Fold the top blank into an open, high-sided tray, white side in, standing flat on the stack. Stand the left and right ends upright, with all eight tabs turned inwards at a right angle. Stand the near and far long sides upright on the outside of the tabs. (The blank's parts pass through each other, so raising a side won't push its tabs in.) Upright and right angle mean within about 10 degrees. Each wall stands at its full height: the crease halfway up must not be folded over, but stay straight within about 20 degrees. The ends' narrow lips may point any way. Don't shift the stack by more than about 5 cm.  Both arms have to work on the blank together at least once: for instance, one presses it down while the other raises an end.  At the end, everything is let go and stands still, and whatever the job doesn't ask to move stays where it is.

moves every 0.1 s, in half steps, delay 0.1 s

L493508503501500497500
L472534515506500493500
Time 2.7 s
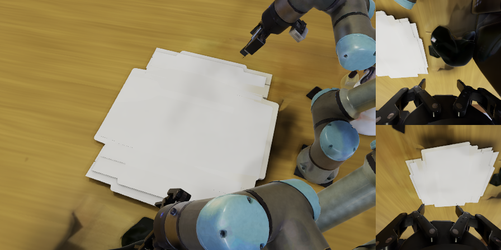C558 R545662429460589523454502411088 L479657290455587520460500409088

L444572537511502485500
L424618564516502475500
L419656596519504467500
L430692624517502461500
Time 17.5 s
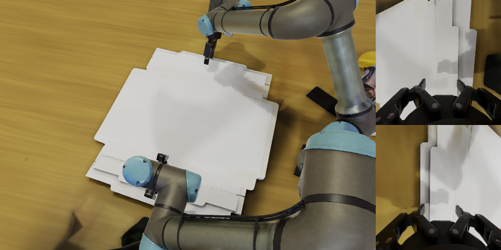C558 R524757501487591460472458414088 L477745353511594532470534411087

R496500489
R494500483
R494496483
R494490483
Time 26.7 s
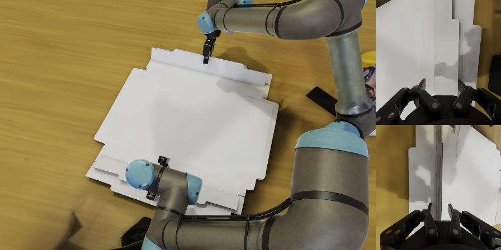C558 R522748494487591460472458414048 L478750354511594532471534411087

R503502503 L502484512
L502486512
L502484512
L502486510
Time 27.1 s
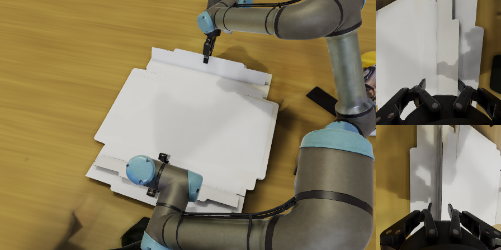C558 R522748495487591460472458414048 L479748356511594532471534411087

L504486509
L502488510
L502488510
L501490508
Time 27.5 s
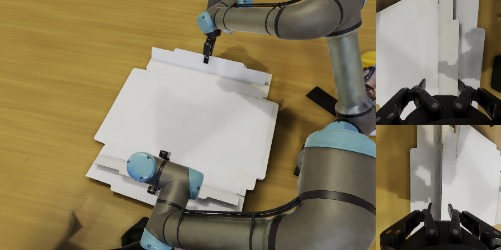C558 R523748495487591460472458414048 L479746358511594532471534411087

L500490506
L502490506
L500490506
L502492506
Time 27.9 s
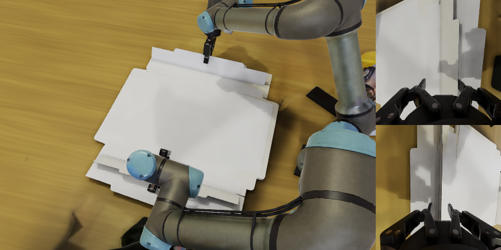C558 R523748495487591460472458414048 L479745358511594532471534411087

L500492506
L500492506
L500492506
L502492506
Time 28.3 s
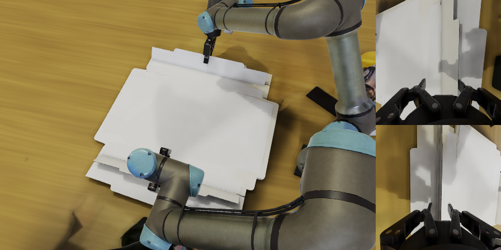C558 R523748495487591460472458414048 L480744359511594532471534411087

L502492506
L500492506
L500492506
L500492506
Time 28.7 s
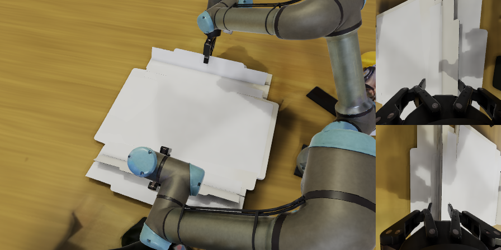C558 R523748495487591460472458414048 L480744360511594532471534411087

L502494506
L500494504
L501496502
L499496503
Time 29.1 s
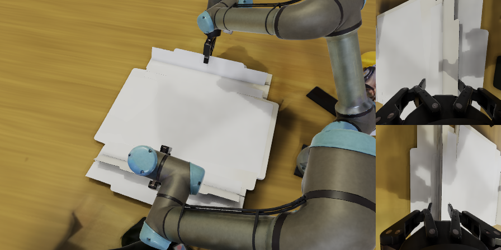C558 R523748495487591460472458414048 L480743360511594532471534411087

L501496502
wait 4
L499502496500500500493
R501498502 L498504494500500500493
L497506493500500500494
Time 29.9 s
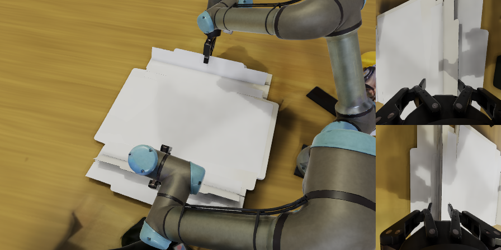C558 R523748495487591460472458414048 L480743361510594532471534411084

L497506493
L497508493
L497508493
L500508494
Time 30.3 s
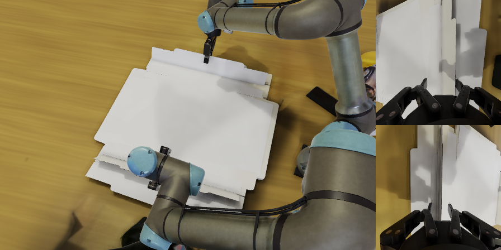C558 R523748495487591460472458414048 L480743360510594532470534411080

L500506494
L500506494500500500494
L498506494500500500494
L498508494500500500494
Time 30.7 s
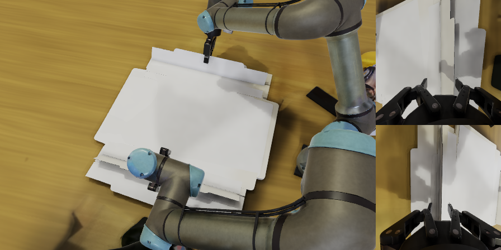C558 R523748495487591460472458414048 L479744359510594532470534411077

L500508494
R500502500 L500508494
R501502502 L500506494
L498506494
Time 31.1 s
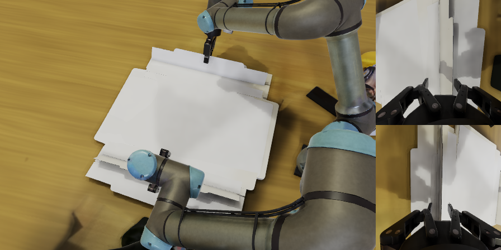C558 R523748495487591460472458414048 L479745358510594532470534411074

L497508493
L500506494
R500500500500500500460 L500506496499498498460
R500500500500500500460 L501504497499498498460
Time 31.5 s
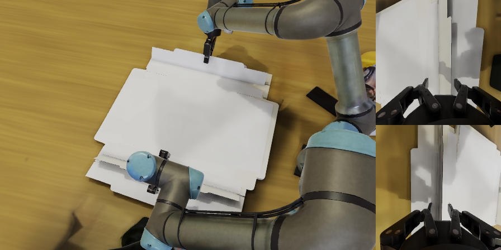C558 R523748495487591460472458414048 L479745357510594532470534411074

R500500500500500500460 L499502498499500498460
R500500500500500500467 L499502498500500500460
R500500500500500500481 L499502498500500500460
R500500500500500500493 L499502498500498500468
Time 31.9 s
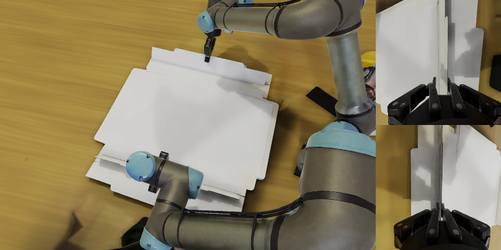C558 R523748495487591460472458414006 L479745357510594532471534411024

L500500500500500500483
hold
hold
hold
